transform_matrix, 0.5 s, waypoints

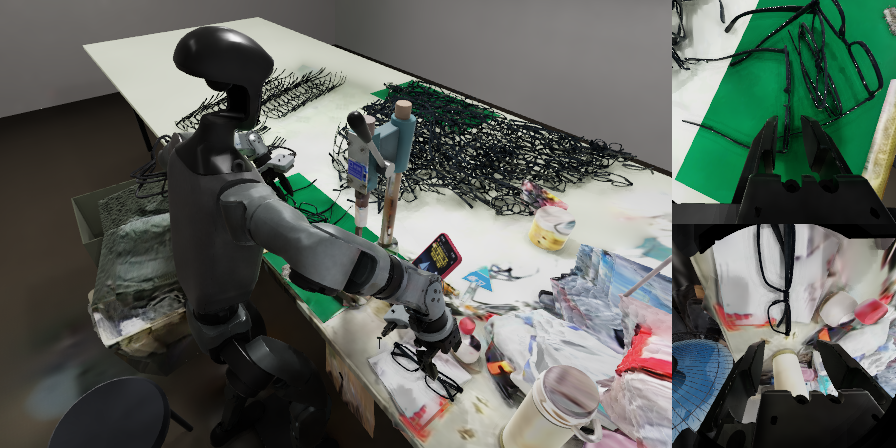R 181 -401 78, 21 -29 -93, 97 18 17, 59. L 215 201 44, 26 -53 -81, -92 -40 -3, 25. Camera -157 -570 665, 43 62 -65, 82 -57 0
right matrix: -0.118 0.970 0.212 0.181 0.941 0.178 -0.289 -0.401 -0.318 0.166 -0.934 0.078; gripper: 0.059
left matrix: 0.303 -0.918 0.257 0.215 -0.750 -0.396 -0.531 0.201 0.589 -0.032 -0.808 0.044; gripper: 0.025

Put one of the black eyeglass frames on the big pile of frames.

right matrix: -0.118 0.970 0.212 0.181 0.941 0.178 -0.289 -0.401 -0.318 0.165 -0.934 0.078; gripper: 0.060
left matrix: 0.304 -0.917 0.260 0.217 -0.757 -0.398 -0.519 0.200 0.579 -0.039 -0.815 0.038; gripper: 0.000
